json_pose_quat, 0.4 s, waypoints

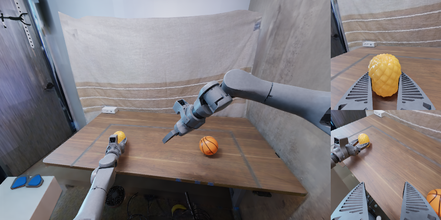R 590 -18 228, 47 33 -82, 59 -81 0, 104. L 801 345 47, 95 16 -28, 16 -99 -4, 76. Base. Camera 46 26 648, 90 -1 -44, -1 -100 -1
{"right": {"position": [0.590, -0.018, 0.228], "rotation": [0.091, -0.907, -0.296, -0.286], "gripper": 0.104}, "left": {"position": [0.801, 0.345, 0.047], "rotation": [0.065, -0.799, -0.051, -0.596], "gripper": 0.076}, "base": [0.000, 0.000, 0.000]}

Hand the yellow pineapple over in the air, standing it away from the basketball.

{"right": {"position": [0.590, -0.018, 0.227], "gripper": 0.105}, "left": {"position": [0.802, 0.345, 0.042], "rotation": [0.066, -0.798, -0.051, -0.597], "gripper": 0.066}, "base": [0.000, 0.000, 0.001]}
